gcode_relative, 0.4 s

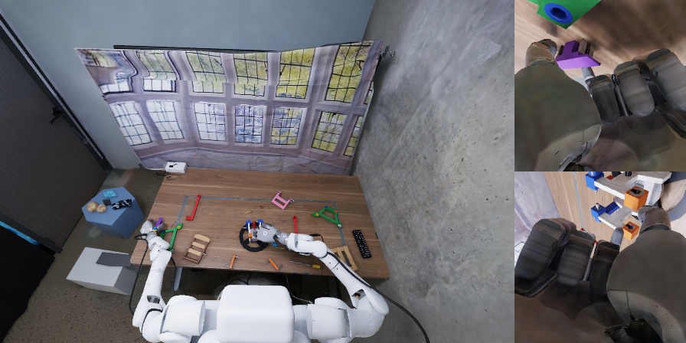R 428 -22 156, 51 7 -86, -42 -85 -32, 30, tips -53 -149 232, -50 -185 232, -23 -147 130, -4 -151 127, 16 -156 123. L 552 621 17, 50 -9 -86, 18 98 0, 43, tips -72 140 224, -71 192 224, -30 149 127, -9 149 125, 11 154 120. Camera -87 5 1293, 65 0 -76, 2 -100 1

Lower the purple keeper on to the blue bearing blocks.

T1 G91 G1 X0.0 Y0.0 Z0.0 A0.0 B0.0 C0.0 S31.4
T2 G91 G1 X0.4 Y0.3 Z0.6 A0.0 B0.0 C0.0 S0.0
T2 M100 (thumb) 5.3 11.2 -2.5
T2 M100 (index) 4.5 -11.8 -2.3
